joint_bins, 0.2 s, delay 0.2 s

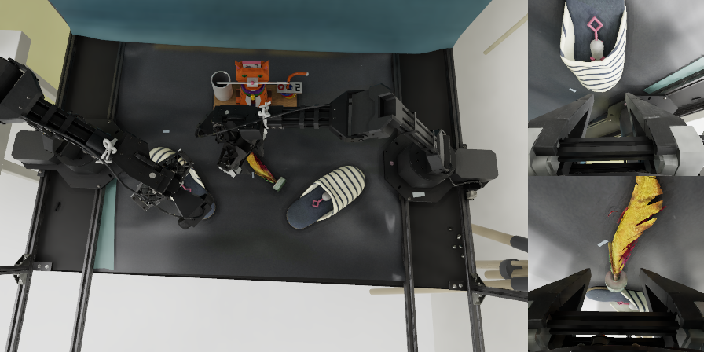R joints -2 43 -30 11 97 30, -19 6 61, -21 -33 -92, 84 -54 0, 57. L joints -25 -1 24 5 86 14, -93 223 137, 21 27 -94, -76 65 1, 37. Camera -269 -23 943, 23 0 -97, 4 -100 1

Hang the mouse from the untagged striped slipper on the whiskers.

132 106 156 123 119 114 229 126 142 117 127 125 126 144
